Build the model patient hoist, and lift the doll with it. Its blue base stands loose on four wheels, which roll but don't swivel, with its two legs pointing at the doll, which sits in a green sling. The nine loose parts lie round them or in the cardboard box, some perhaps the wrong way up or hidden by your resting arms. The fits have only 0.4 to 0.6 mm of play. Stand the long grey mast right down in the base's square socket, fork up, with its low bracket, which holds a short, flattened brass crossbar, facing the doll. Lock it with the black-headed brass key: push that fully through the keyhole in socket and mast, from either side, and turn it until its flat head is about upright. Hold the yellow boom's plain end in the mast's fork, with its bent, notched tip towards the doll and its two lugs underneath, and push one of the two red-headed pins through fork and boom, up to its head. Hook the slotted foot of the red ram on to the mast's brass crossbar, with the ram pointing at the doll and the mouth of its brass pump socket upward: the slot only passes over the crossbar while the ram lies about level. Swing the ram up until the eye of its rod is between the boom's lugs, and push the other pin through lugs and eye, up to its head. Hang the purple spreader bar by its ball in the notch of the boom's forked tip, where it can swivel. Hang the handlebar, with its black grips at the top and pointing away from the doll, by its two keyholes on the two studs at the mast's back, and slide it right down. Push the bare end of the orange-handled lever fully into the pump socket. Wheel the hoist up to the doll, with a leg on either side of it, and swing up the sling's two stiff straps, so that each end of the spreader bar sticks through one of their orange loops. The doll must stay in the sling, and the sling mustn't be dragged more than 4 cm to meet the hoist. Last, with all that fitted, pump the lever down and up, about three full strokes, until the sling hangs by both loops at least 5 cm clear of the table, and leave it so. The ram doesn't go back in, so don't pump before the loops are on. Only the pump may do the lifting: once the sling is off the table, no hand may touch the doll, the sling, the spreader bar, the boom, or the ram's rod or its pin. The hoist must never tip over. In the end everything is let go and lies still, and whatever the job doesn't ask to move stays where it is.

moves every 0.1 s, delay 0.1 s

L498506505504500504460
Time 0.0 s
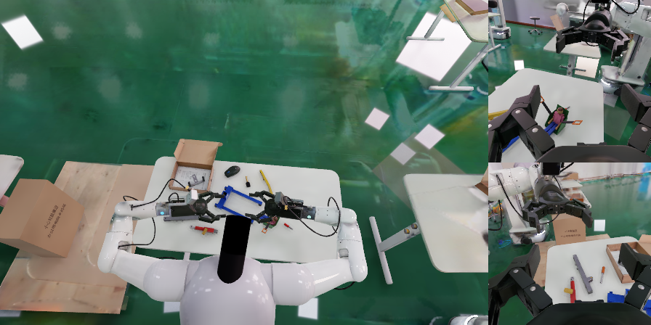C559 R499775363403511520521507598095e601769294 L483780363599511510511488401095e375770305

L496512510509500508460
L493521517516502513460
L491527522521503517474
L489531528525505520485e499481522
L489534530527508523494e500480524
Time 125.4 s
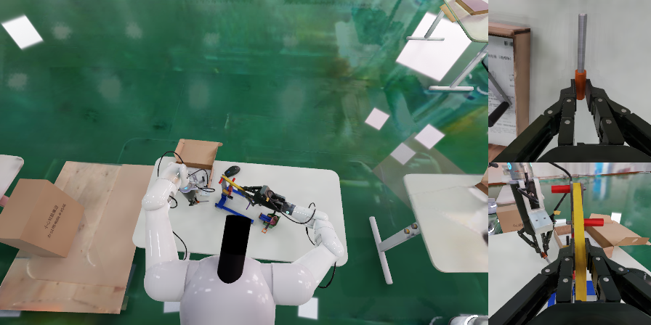C559 R493816403412511546547500589012e586778312 L432866404509599507507506400012e412747351

L507480495495464482490
L506481495494464482490
L507483494492465481490
L507483494491466480490
L506484494490466480490
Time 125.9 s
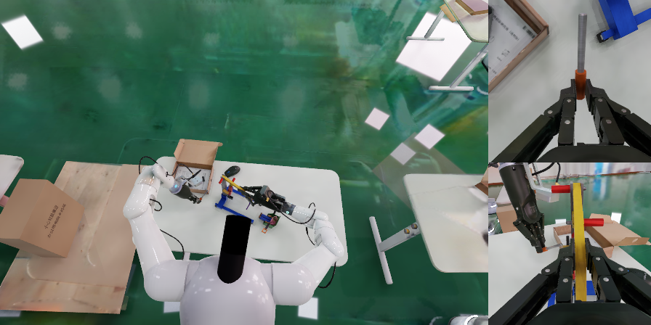C559 R493816403412511546547500589012e586778312 L439856402537592510565482426012e396747344

L506484494489467480490
L506485495488468479490
L506485496487468478490
L505486495485469478490
L504486495485470478490
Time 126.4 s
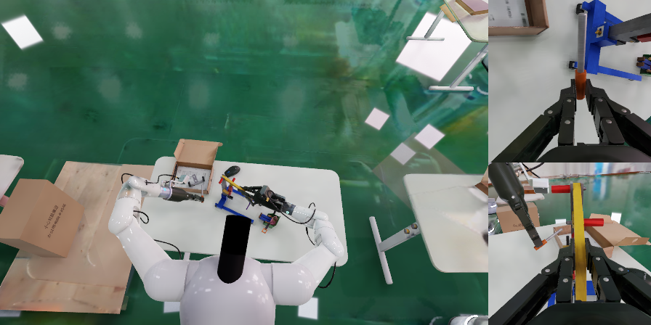C559 R493816403412511546547500589012e586778312 L445847400562576520579441482012e384753332

L505487497484471477490
L503489496483472476490
L503490498482472475490
L503490498482473475490
L502492498482475475490
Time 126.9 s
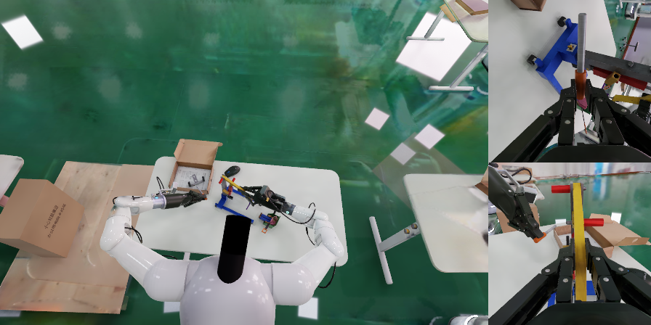C559 R493816403412511546547500589012e586778312 L449838401576553537540417538012e377762318

L502493498481476473490
L502494500480477472490
L503494501480478472490
L505494502481479471490
L503495503481480470490e508523471
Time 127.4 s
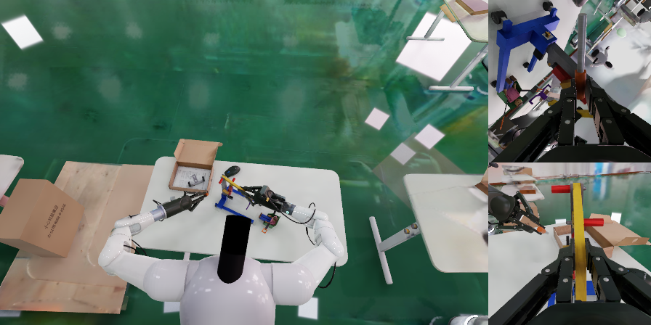C559 R493816403412511546547500589012e586778312 L451831403577531556476433570012e376771304

L502497504480481469490
L503497505481481469490
L502498508481482468490
L500499509481483467490
L499499512483484467490
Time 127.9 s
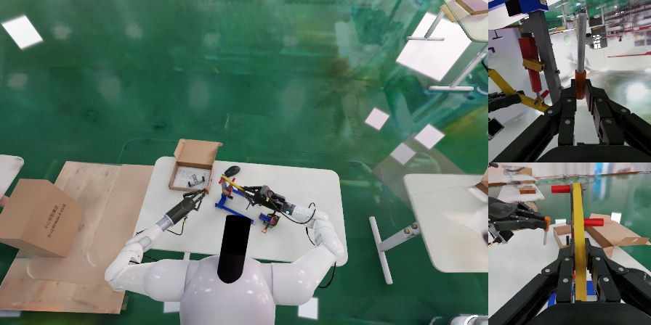C559 R493816403412511546547500589012e586778312 L450828408567512573428488568012e381781292

L499497512483484466490
L500498512484485466490
L501497512485486465490
L502498512486487464490
L504495512488488464490
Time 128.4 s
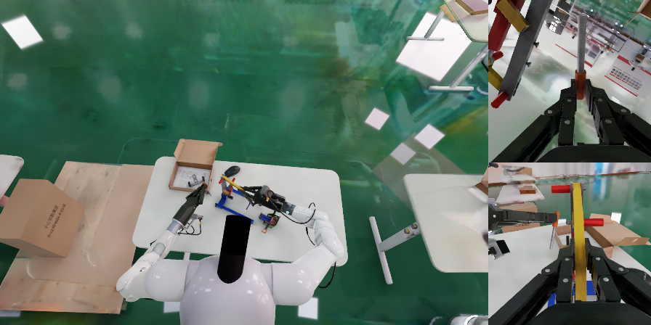C559 R493816403412511546547500589012e586778312 L449826415548501587426553541012e390791284

L507496510490490468490
L509494509492492471490
L512495506496494479490
L515494503499496486490
L510496501500499492490
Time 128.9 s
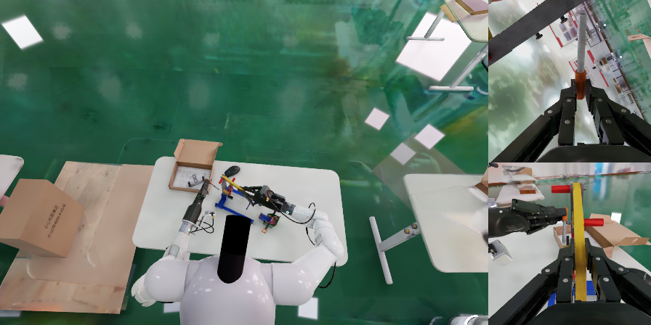C559 R493816403412511546547500589012e586778312 L453824419534494594456587522012e402798281

L503498501500500497490
L499500501
hold
L499499501
L499499501
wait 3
L501501499
L504502497500499501490
L505503496
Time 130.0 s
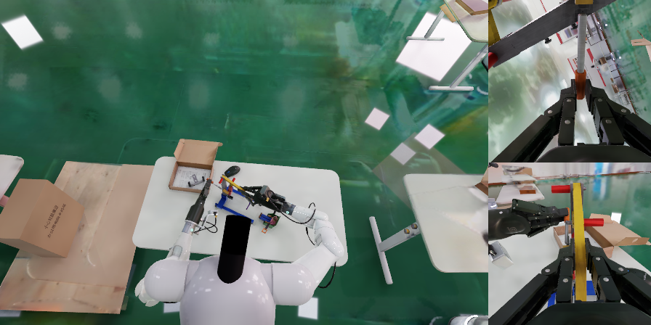C559 R493816403412511546547500589012e586778312 L455823419533493594459589521012e405800281

L505503497
L502502499
hold
hold
hold
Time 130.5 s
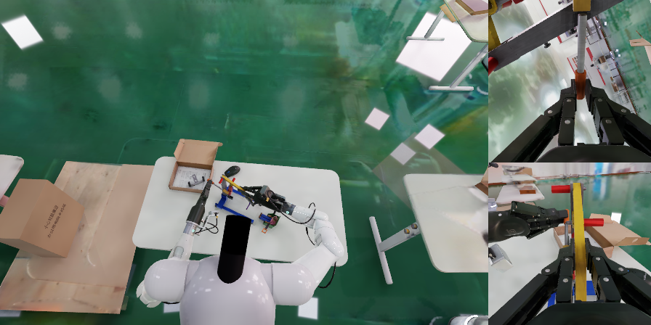C559 R493816403412511546547500589012e586778312 L456824418532493594459589521012e406800280

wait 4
L502501498499500500490
L503501498
L503502497499499500490
L505503497
L506504496
L506503497
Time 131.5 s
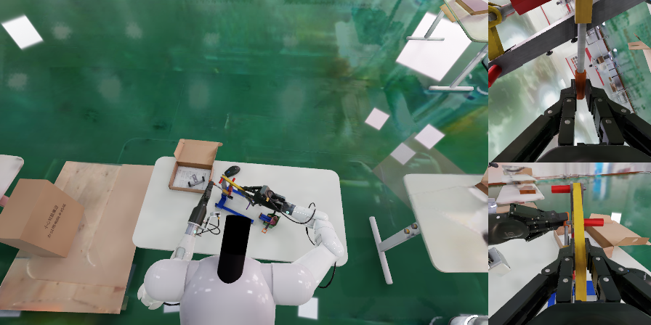C559 R493816403412511546547500589012e586778312 L458825417532494595459589520012e408801278

L506503497
L506503497
L506503497
L506503497
L504502498e497499502
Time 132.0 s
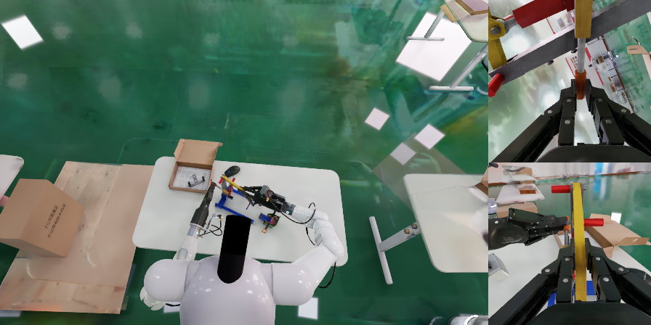C559 R493816403412511546547500589012e586778312 L460826416532494595459589519012e410801278

L502501499e495498502
hold
hold
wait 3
L501501499499500500514
L501501499499500500514
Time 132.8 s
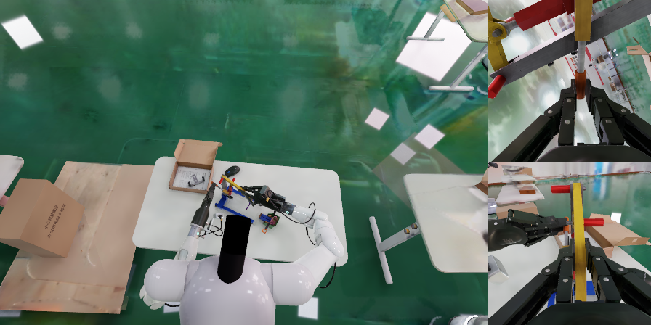C559 R493816403412511546547500588012e586778312 L461826416532494595459589519013e409801278

L500501499500500500511
L497498501
L498498501
L499498501
hold
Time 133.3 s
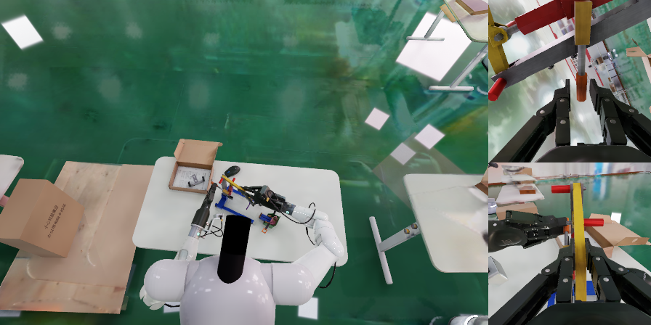C559 R493816403412511546547500588012e586778312 L461827415532494595459589519025e409801278

L495501491501500505500
L490503481502501510500
L488509480503502519500
L488511486505502527500
L489511493507503531500
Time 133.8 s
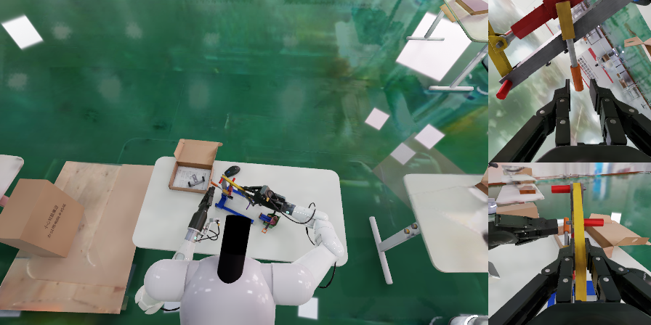C559 R493816403412511546547500588012e586778312 L458828410534496594442578524025e405799274

L491512496507504533500
L490512501507504535500
L491511503508505535500
L492510504509505534506
L491510507509505533506
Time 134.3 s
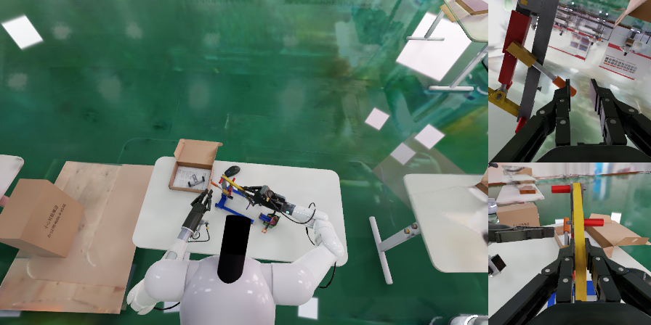C559 R493816403412511546547500588012e586778312 L454833409540505591411525538026e399796274

L492510509509506535500
L491511510510507538500
L491509511512508538500
L491509512512509539500
L491510513512509539500
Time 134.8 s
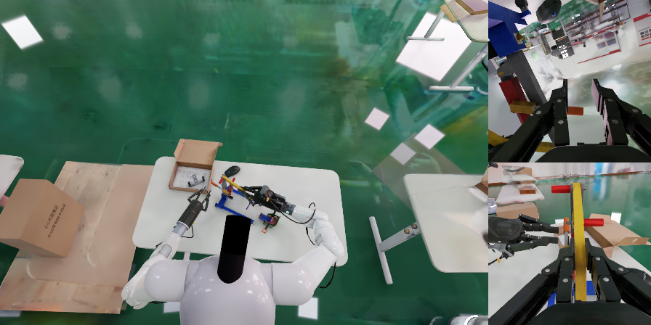C559 R493816403412511546547500588012e586778312 L451838414545515588423458547030e394794279

L491508514513510539500
L491509514513510538500
L490510514513510538500
L491510513513511538500
L491510513513512538500
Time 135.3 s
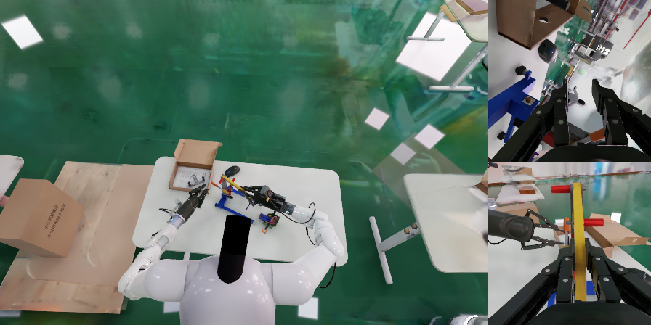C559 R493816403412511546547500588012e586778312 L448844420546526585480410538030e390791286

L490510513513512538500
L490510513513512537500
L491509513513513537500
L491509513513514537500
L489509512512513535500
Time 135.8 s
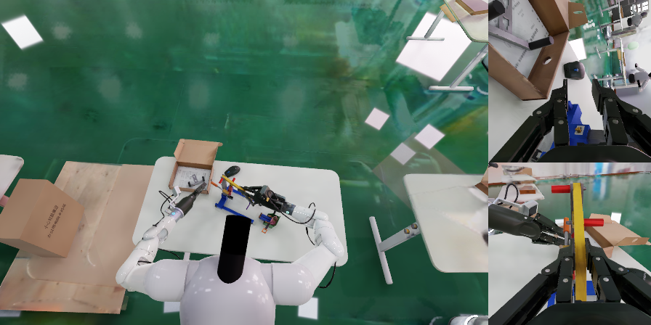C559 R493816403412511546547500588012e586778312 L445850425545536582550414511030e388788293

L489509511511512533500
L490509509511512531500
L491507509511511529500
L489511506510510529500
L491512504509510529500e499498505
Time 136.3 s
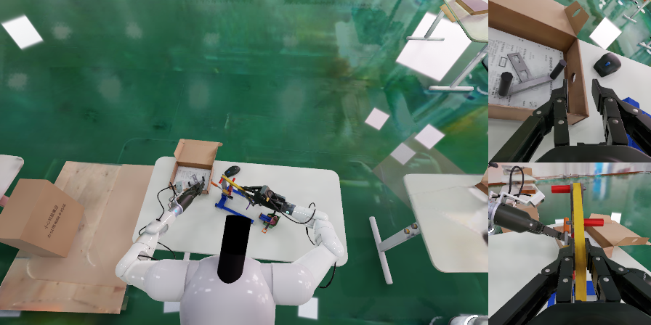C559 R493816403412511546547500588012e586778312 L440855430539543581588457481030e387786299

L493513508509509528500
L492515512509508527500
L499515516505505517500
L506514517502503508500
L506505512501502503500
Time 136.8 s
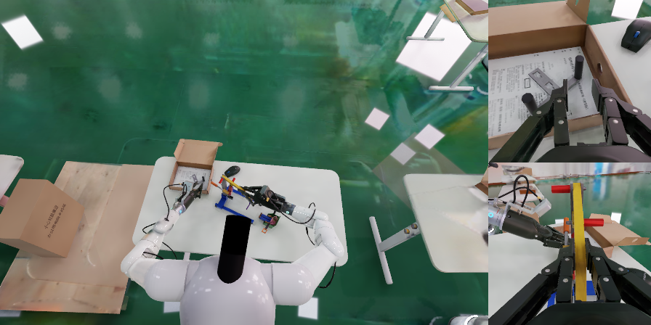C559 R493816403412511546547500588012e586778312 L436863435531547583594500465030e391788303

L507501503
L502500500
hold
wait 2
L501504508
L503508515501499500500
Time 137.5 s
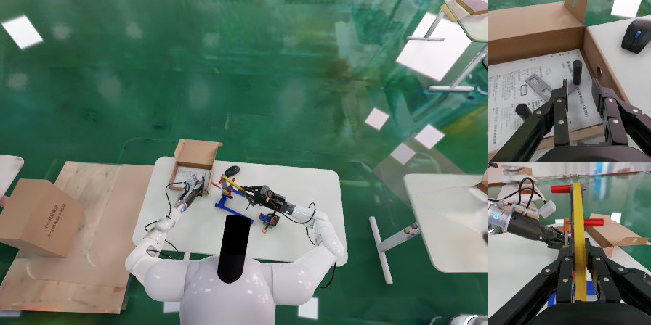C559 R493816403412511546547500588012e586778312 L437865437531547582593502464030e395789305

L509507514
L515507509
L510505509
L507503509
L507503507
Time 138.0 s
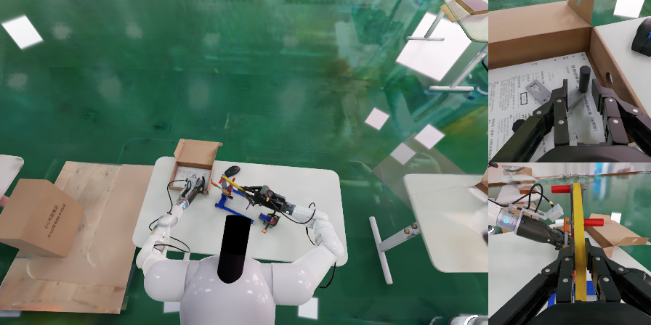C559 R493816403412511546547500588012e586778312 L438868443530547583594502465030e403793310

L506503506
L506503506
L507503507
L506502506
L505500503500500499475
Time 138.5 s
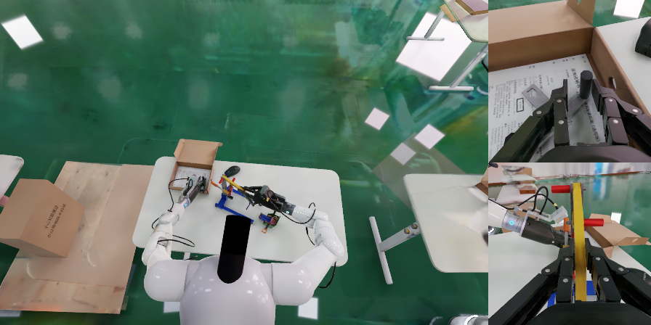C559 R493816403412511546547500588012e586778312 L440870446530547583594502465030e408793313

L504499501500500499475
L502500500500500499484
L502500500500500500493
L502500500500500500493
L502500499500500500493
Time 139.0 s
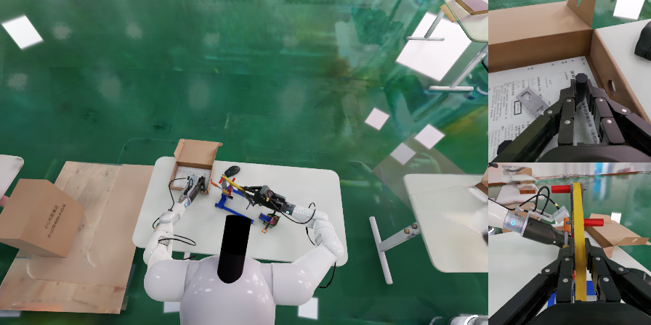C559 R493816403412511546547500588012e586778312 L440869447530546583594502465013e409793314

hold
hold
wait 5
L500488500500501499490
L501475500500501498490
L497462500500500495490
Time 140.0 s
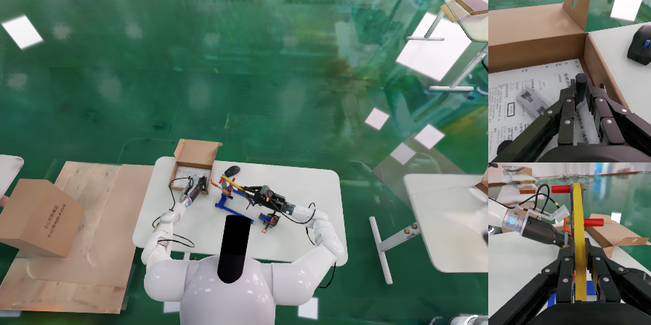C559 R493816403412511546547500588012e586778312 L443866446532546583594498465013e405792314

L494457499499500493490
L495451499496501486490
L498447500494500480490
L504450497488499475490
L511455494484500471490
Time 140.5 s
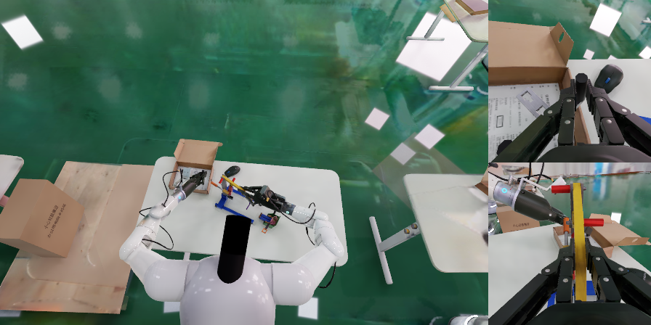C559 R493816403412511546547500588012e586778312 L447845444545544578589468467013e388779315

L510455497481499472490
L512458496477497473490
L515460496475497477490
L512463498473495479490
L513467500474494483490
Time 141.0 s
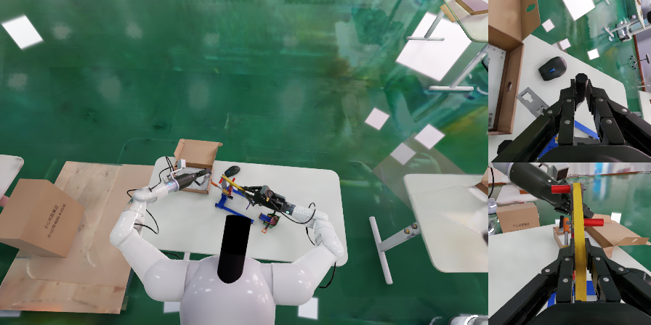C559 R493816403412511546547500588012e586778312 L454829438564549560561421499013e384763326

L517471499476494486490
L517477498480495490490
L514481499484495492490
L514485498485496494490
L515488497486496495490
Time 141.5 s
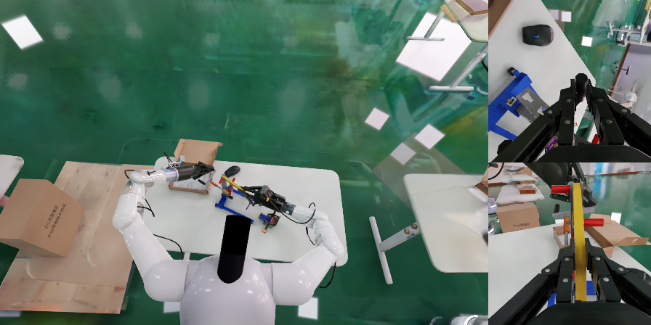C559 R493816403412511546547500588012e586778312 L459820435568557545541418540013e389750338

L520487495487496495490
L521489493487497496490
L519492493491499498490
L520493495496501498490
L512496496
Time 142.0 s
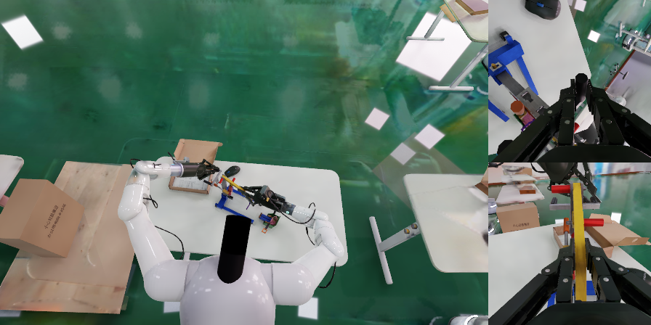C559 R493816403412511546547500588012e586778312 L468816432570562536533427560013e394744344

L504498499
hold
hold
L502498500
L502498501
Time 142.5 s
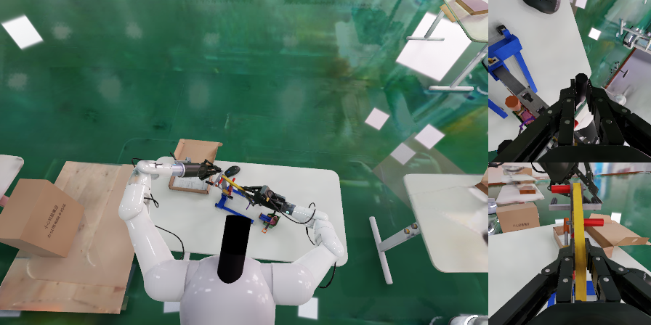C559 R493816403412511546547500588012e586778312 L469816431570562535533428560013e395744344

hold
hold
hold
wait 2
L503499498
L505498497
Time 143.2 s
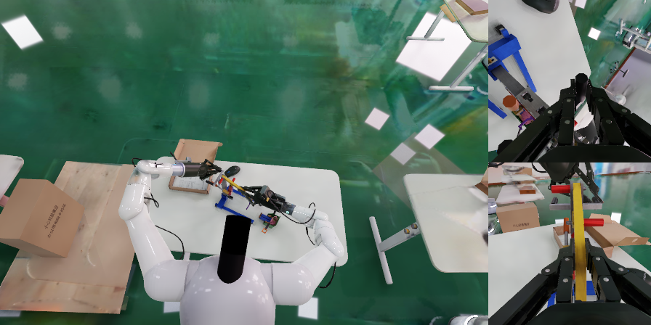C559 R493816403412511546547500588012e586778312 L470815431571561535533427560013e395744344

L502500497
L497502499
L497503499
L497503499
L497503500
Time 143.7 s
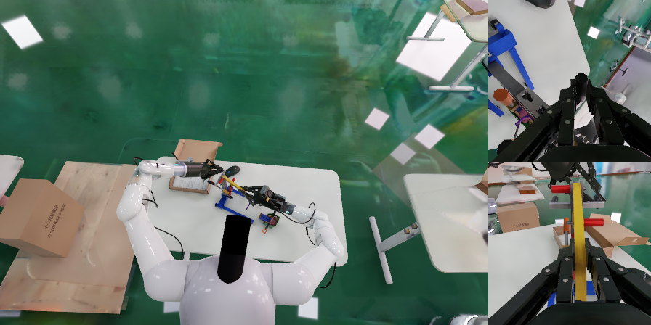C559 R493816403412511546547500588012e586778312 L472814430571561535533427560013e393744343

L497503500
L498502500
L499502499
hold
hold
hold
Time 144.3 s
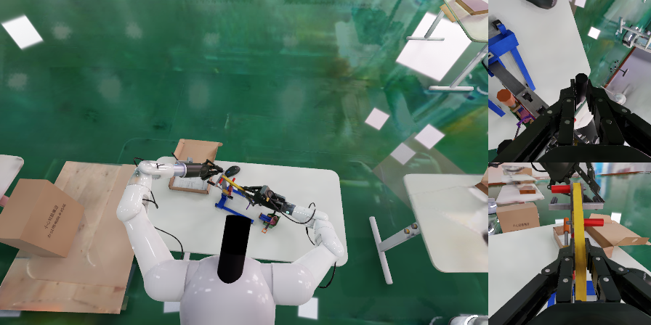C559 R493816403412511546547500588012e586778312 L472815430571561535533427560013e393744343

hold
L500501500499499501490
L500501499
hold
hold
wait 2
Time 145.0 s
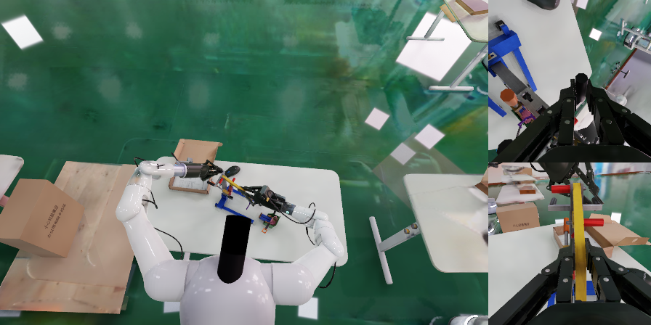C559 R493816403412511546547500588012e586778312 L471815430570562535534428561013e393744343

hold
L502500499
L503501498
L505501497
L506501496500499499490
